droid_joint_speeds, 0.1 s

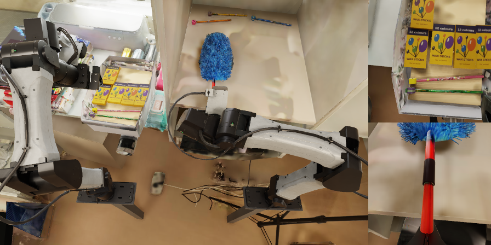R joints 74 84 79 -63 57 63, 221 -58 258, 86 -4 -51, -3 -100 3, 0. L joints 12 76 98 -83 7 11, 274 348 307, 50 -2 -87, -2 -100 1, 98. Camera -161 29 825, 50 0 -87, 3 -100 2

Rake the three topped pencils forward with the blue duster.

[-0.50, -0.20, 0.12, 0.24, -0.37, -0.68, 1.00, 0.00, 0.00, 0.00, 0.00, 0.00, 0.00, 0.00]
